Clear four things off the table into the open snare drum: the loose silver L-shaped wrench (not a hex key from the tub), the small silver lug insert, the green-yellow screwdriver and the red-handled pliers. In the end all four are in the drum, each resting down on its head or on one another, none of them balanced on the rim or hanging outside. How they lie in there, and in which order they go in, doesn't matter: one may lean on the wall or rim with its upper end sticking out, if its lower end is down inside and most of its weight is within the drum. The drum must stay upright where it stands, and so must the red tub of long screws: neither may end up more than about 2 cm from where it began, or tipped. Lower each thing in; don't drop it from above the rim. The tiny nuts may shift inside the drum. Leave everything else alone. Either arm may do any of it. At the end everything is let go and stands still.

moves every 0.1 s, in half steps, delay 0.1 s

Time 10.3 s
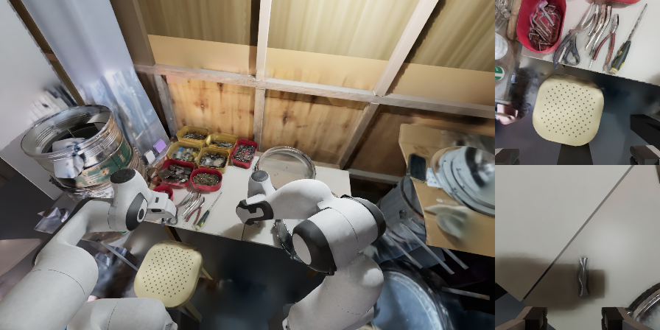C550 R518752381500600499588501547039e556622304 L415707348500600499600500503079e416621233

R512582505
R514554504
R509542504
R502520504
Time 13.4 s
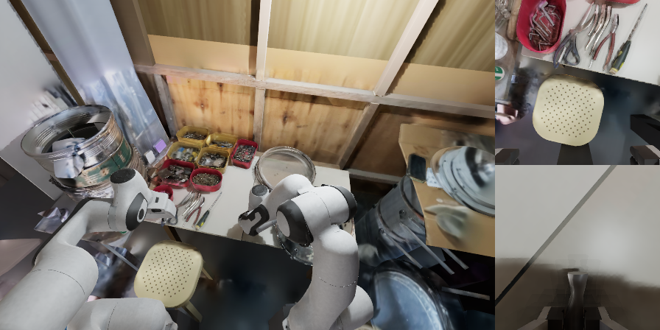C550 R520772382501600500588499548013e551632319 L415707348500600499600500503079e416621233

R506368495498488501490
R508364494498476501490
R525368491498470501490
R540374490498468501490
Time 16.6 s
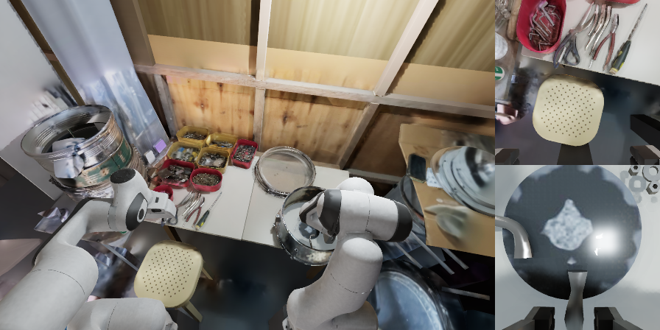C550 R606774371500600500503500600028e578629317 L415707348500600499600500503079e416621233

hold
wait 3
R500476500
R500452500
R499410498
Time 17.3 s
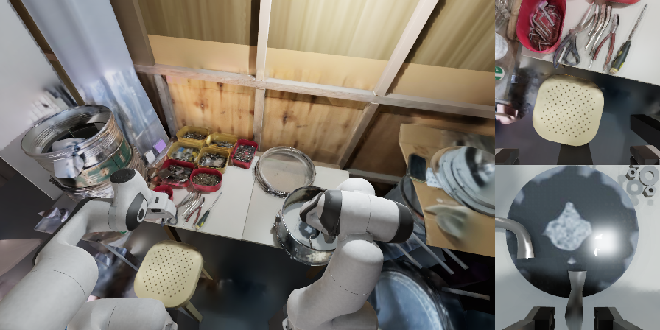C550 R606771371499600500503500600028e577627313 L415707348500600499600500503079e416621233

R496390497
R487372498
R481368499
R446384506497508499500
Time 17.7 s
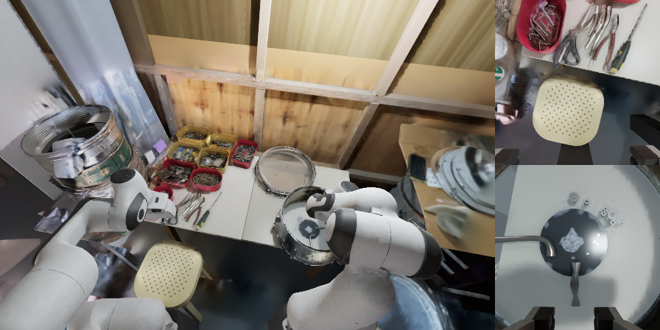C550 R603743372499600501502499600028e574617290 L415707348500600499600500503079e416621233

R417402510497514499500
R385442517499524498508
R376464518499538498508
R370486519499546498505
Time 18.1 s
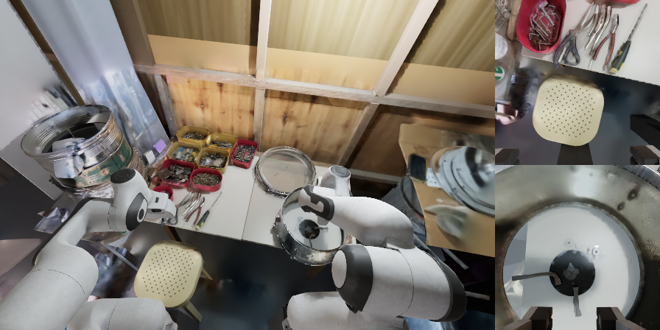C550 R585729374499600500518500598034e572614275 L415707348500600499600500503079e416621233

R366490520499550498500
R367496522499556498500
R367502522499558498500
R365510523499560498500
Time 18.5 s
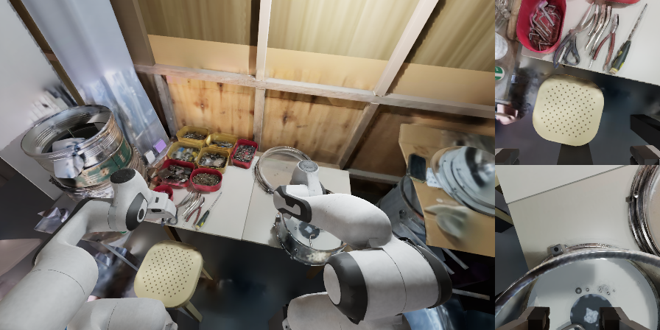C550 R556727378499600500555500584036e567614277 L415707348500600499600500503079e416621233

R365512523500564500500
R368518524500566500500
R371522525500566500500
R368528524499564498500
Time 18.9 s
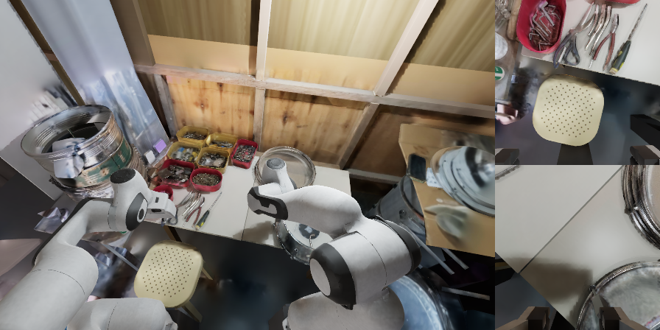C550 R527729382499600500588501548036e561616287 L415707348500600499600500503079e416621233

R368530524501564497500
R371534525501560497500
R373538524501558497500
R375546525499556498500
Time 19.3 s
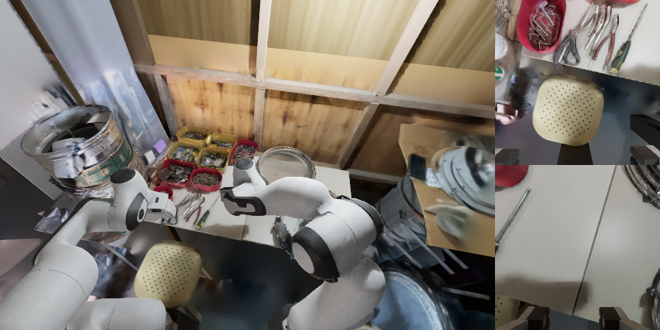C550 R499736385499600500600501502036e553621301 L415707348500600499600500503079e416621233

R373550524499552498500
R378558526501544497500
R382562526501540497500
R396572521501526497500
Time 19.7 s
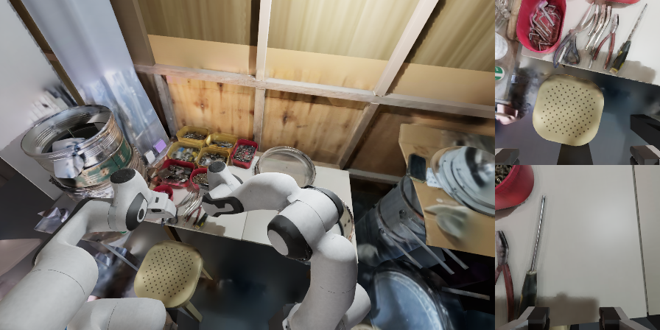C550 R472747389499600499594500465036e540633315 L415707348500600499600500503079e416621233

R407578521501514497500
R441580517502508499500
R466578513
R490560507
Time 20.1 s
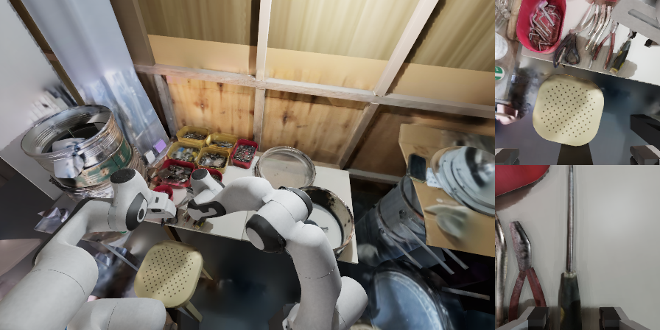C550 R456763392499600499590500456036e528647323 L415707348500600499600500503079e416621233

R496546505
R497520504
R499506503
hold
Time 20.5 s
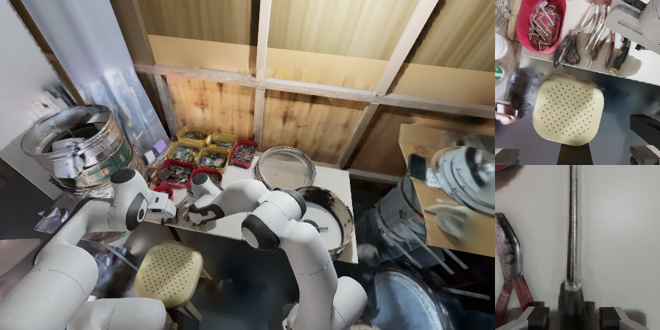C550 R455771392499600499590500456036e526652326 L415707348500600499600500503079e416621233

hold
R503504501
R503504501
hold
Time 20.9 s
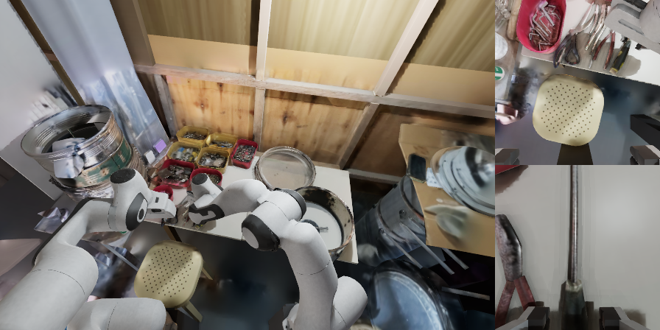C550 R455770392500600499590500456036e526652326 L415707348500600499600500503079e416621233

hold
hold
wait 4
R497514499
R494528497
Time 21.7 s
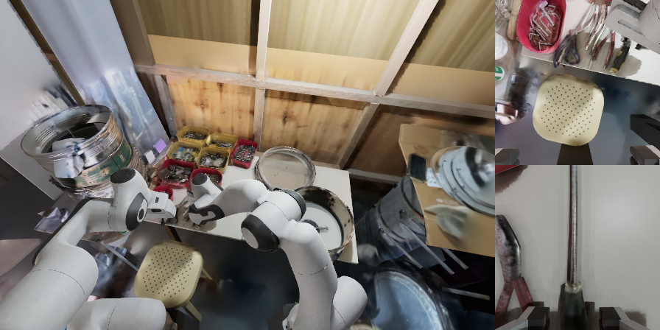C550 R455771392500600500590500456036e525653326 L415707348500600499600500503079e416621233

R494536497
R497532499
R501518502
R501512502
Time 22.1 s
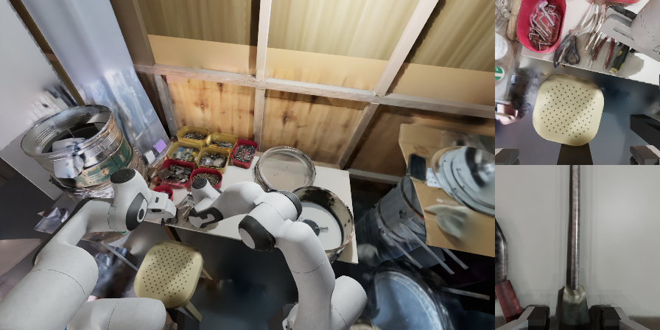C550 R454778392500600500590500456036e524657327 L415707348500600499600500503079e416621233

R500506500499500498464
R500502500499500498464
R500498500500500500478
R500498500500500500478
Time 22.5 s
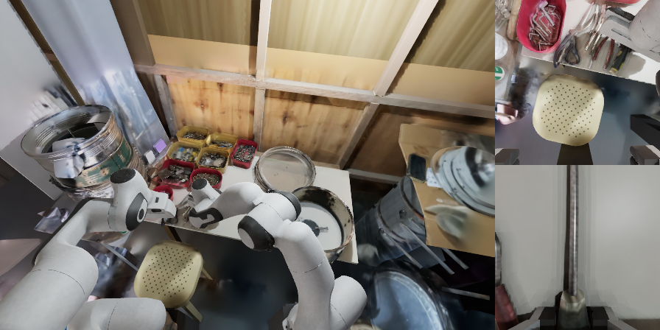C550 R454779392500600500590499456022e523658328 L415707348500600499600500503079e416621233

R500500500500500500478
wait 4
R497478495
R493458488
R509422482
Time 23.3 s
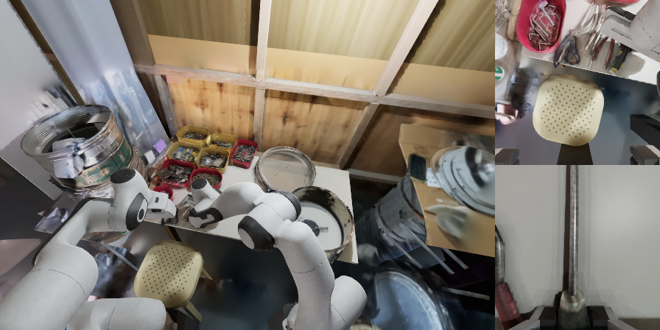C550 R454777392500600500590500456022e524656326 L415707348500600499600500503079e416621233

R526406482
R568406483498506501490
R591414479498510501490
R606424474501514502490
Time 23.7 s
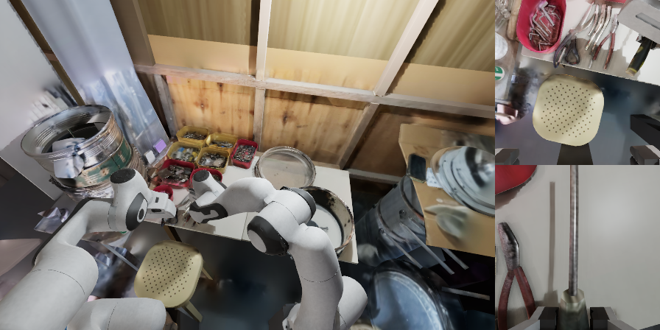C550 R462758389501600500588499453022e531641319 L415707348500600499600500503079e416621233

R603426473501518502490
R605430472501522502490
R607432476499524503490
R609434475501526502490
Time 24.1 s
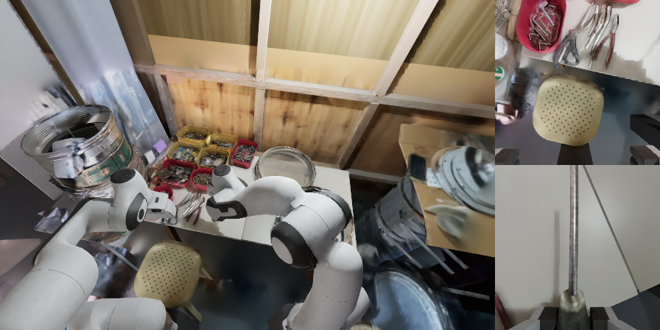C550 R485742384501600500580500440022e545626306 L415707348500600499600500503079e416621233

R609434475500528500490
R609436475500528500490
R609438475498530501490
R611442475500532500490
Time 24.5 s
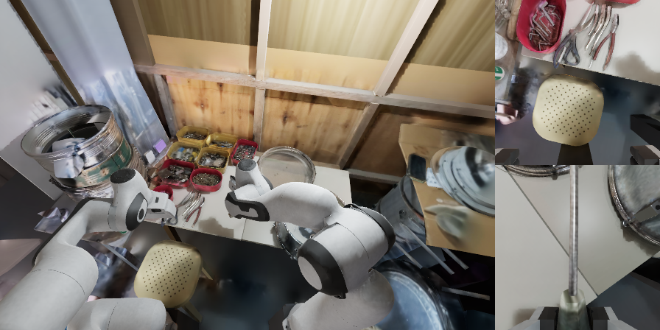C550 R509728379501600500565499424022e558617290 L415707348500600499600500503079e416621233

R610444474500530500490
R613448475501530502490
R618450474500530500490
R622460474500528500490
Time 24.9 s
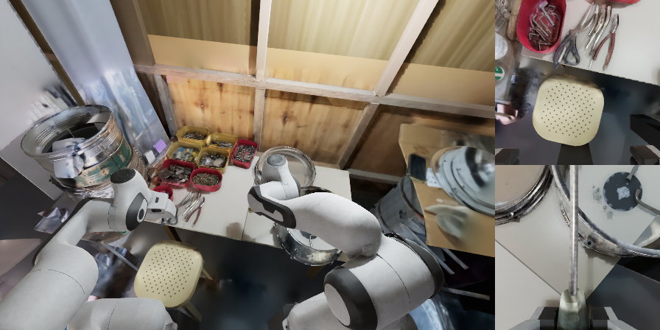C550 R533716374500600500545500410022e567614272 L415707348500600499600500503079e416621233

R620466475502528499490
R622486474502528499490
R624500473500526500490
R612538477500522500490
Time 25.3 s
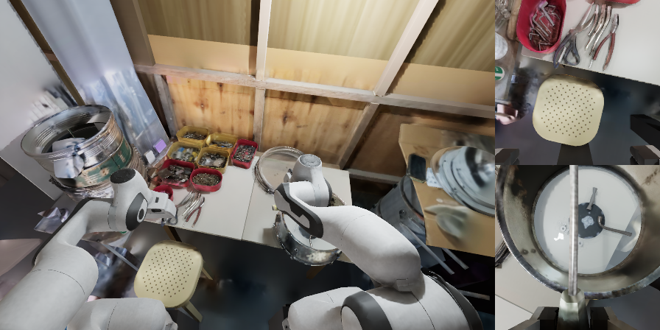C550 R560711369500600500523500403022e572615260 L415707348500600499600500503079e416621233

R601564481502520499490
R568604487502516499490
R546620494502514499490
R523628501502508499490
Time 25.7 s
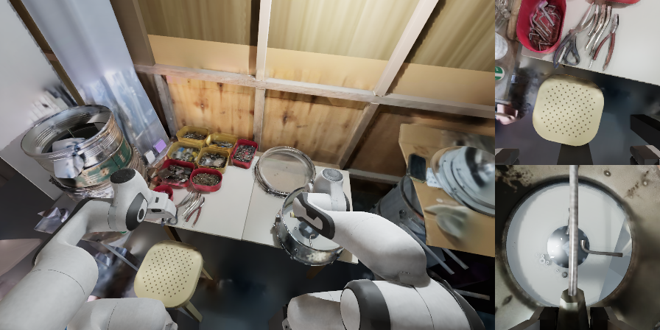C550 R579726364500600500509500400022e573615264 L415707348500600499600500503079e416621233

R517624502
R508614503
R505604504
R500590504
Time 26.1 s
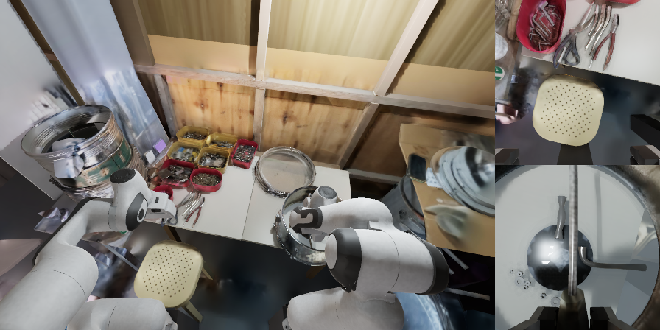C550 R582752364501600500506500400022e571616287 L415707348500600499600500503079e416621233

R500578504
R498562505
R498554505
R500540504
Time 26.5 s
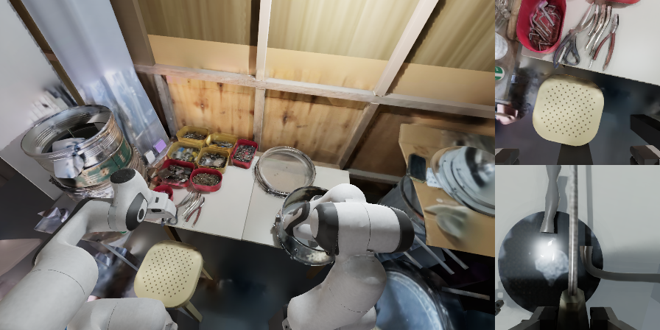C550 R582768364500600500506500400022e569622306 L415707348500600499600500503079e416621233

R502532504
R501514502500498500517
R499504503500498500517
R499498503500500500517
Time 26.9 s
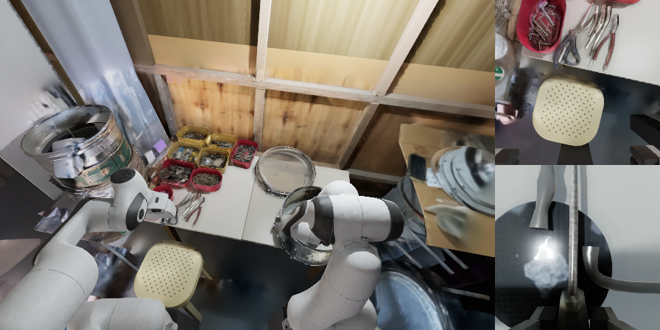C550 R582773364500600500507500400030e569625313 L415707348500600499600500503079e416621233

hold
hold
hold
hold
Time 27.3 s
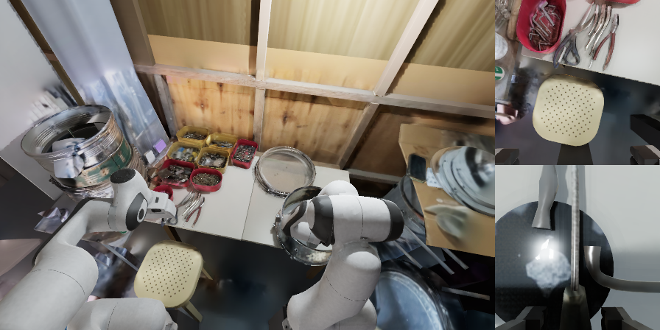C550 R582773365500600500507500400039e569625311 L415707348500600499600500503079e416621233

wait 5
R500478500
R500456500
R497416499
R499396498
R496378497
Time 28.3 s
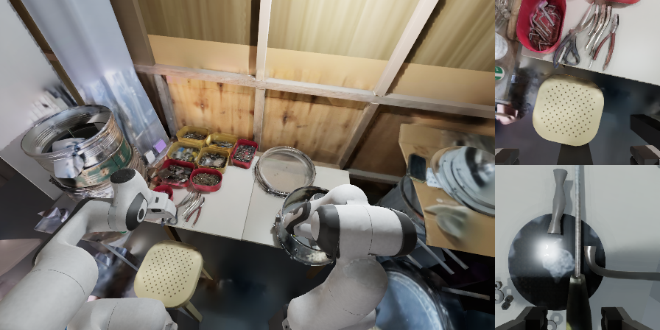C550 R582761365500600500507500400039e570620299 L415707348500600499600500503079e416621233

R492372497
R467380502500496500500
R446388508500492500500
R409428516499484498486
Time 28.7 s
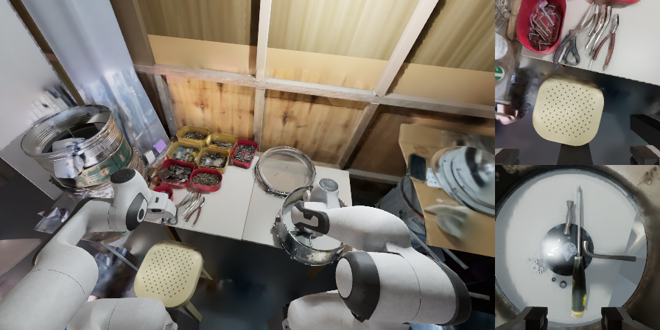C550 R577735365500600501509501400039e573614272 L415707348500600499600500503079e416621233

R384458520499478498486
R369492521498474501500
R373502524498472501506
R376512527498468501500
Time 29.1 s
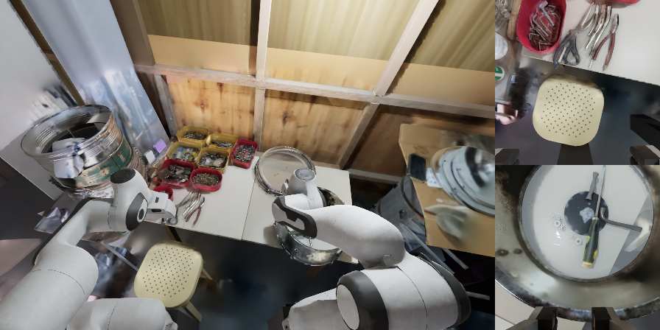C550 R553727369501600500527500404024e571614269 L415707348500600499600500503079e416621233

R373520526500464500500
R373526526501462502500
R375528525501462502500
R376528527498460501500
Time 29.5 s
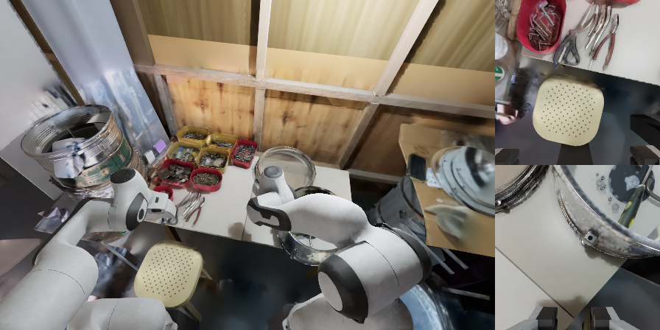C550 R526731373501600501553500415024e563615282 L415707348500600499600500503079e416621233

R373530526498460501500
R373534526498462501500
R375536525500462500500
R378538526500462500500
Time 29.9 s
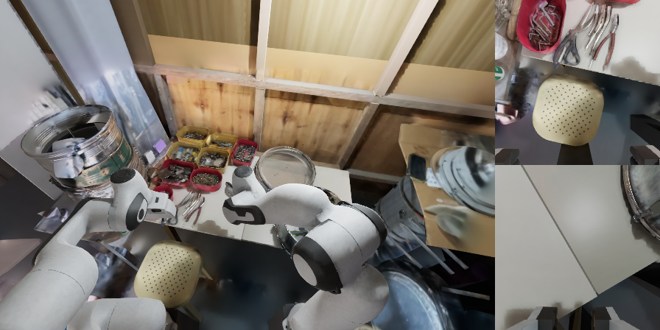C550 R496738378501600500579499439024e551621298 L415707348500600499600500503079e416621233

R378538526501464502500
R378540526498468501500
R375542525498468501500
R377548524498472501500
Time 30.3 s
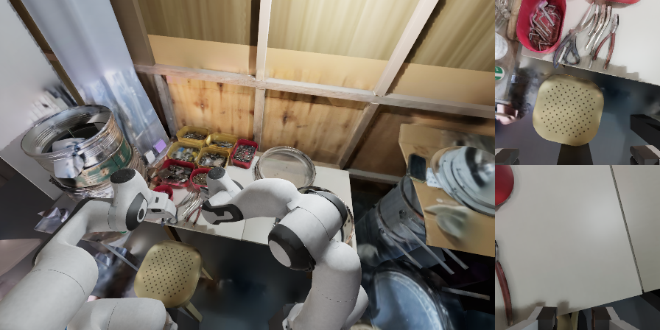C550 R473745382500600500591500459024e540629309 L415707348500600499600500503079e416621233

R380552525500476500500
R394560522499486498500
R402564520500494500500
R439566516
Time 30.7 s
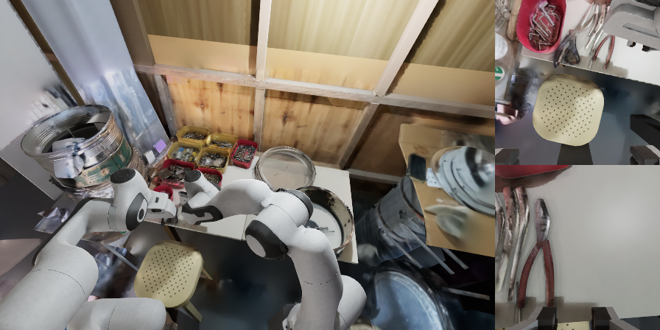C550 R447759386500600500596500473024e526646319 L415707348500600499600500503079e416621233

R464566512
R487554505
R492542502
R496520500
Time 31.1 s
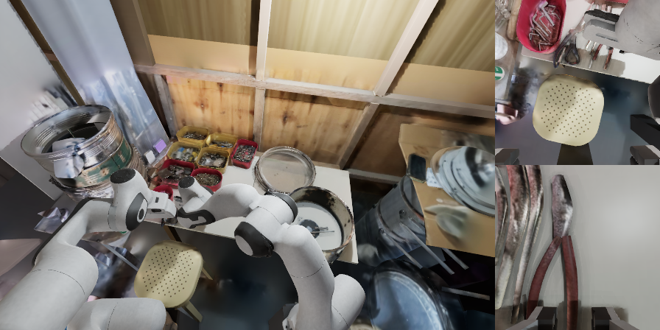C550 R443770387501600500596500473024e520655323 L415707348500600499600500503079e416621233

R496506502
hold
hold
hold
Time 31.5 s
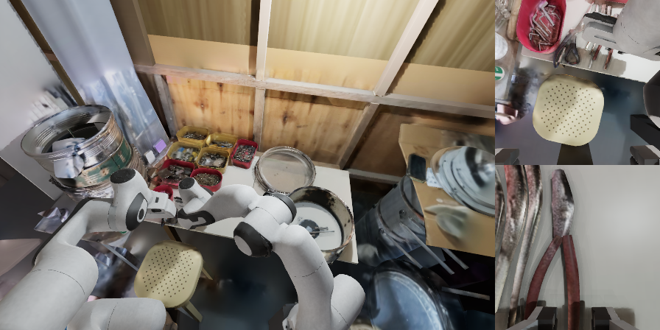C550 R443771388500600501596500473024e519656324 L415707348500600499600500503079e416621233

hold
R499516498
R499528498
R497538499
R497534504
R497522504
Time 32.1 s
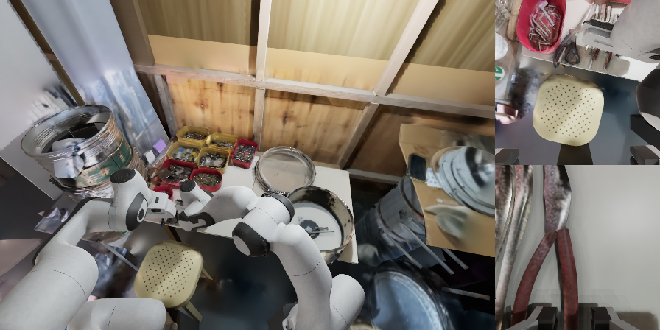C550 R443776387500600500596500473024e518659324 L415707348500600499600500503079e416621233

R497514504
R498506501498500501475
R498504501498500501475
R498502501500500500488
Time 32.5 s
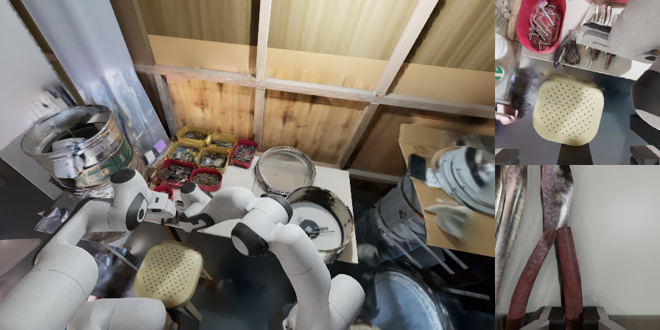C550 R443779387500600500596500473012e518661325 L415707348500600499600500503079e416621233

R498502501500500500488
R498502501500500500488
hold
hold
hold
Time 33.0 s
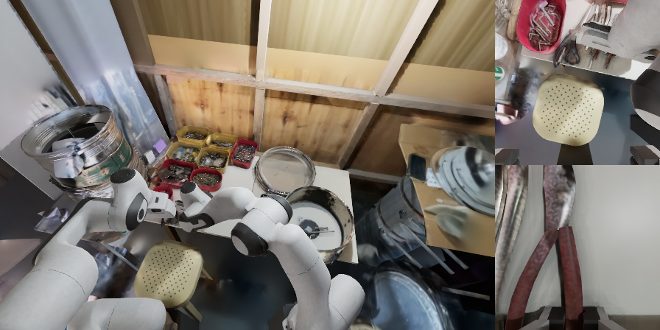C550 R442779387500600500596500473012e518661325 L415707348500600499600500503079e416621233

hold
R500476500
R502452499
R512408498
R522384495
R560384493498506501490
